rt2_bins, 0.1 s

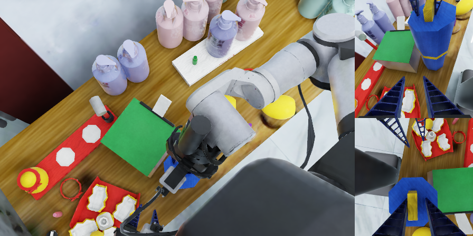R 214 -50 243, -5 38 -92, 99 16 2, 35. L 195 80 201, 48 -66 -57, -87 -41 -26, 36. Camera 173 -1 1135, 15 -14 -98, -68 -73 0

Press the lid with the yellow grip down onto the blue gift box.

0 130 123 142 128 128 128 166 128 128 128 128 128 128 165
